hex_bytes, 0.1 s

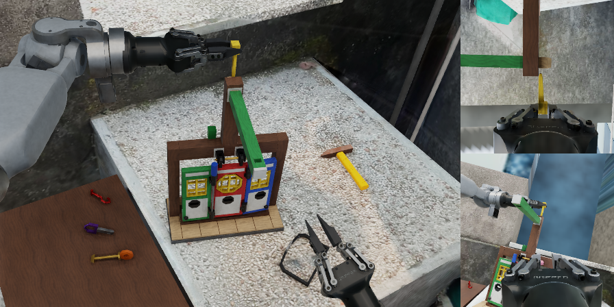R 184 639 507, -46 -27 85, 88 -24 40, 20. L 39 455 733, 98 1 18, -18 -1 98, 15. Camera 869, 5 69 72, 100 -7 0

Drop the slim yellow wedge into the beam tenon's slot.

800800800800800800CE381A7FD7F8800800800FFF
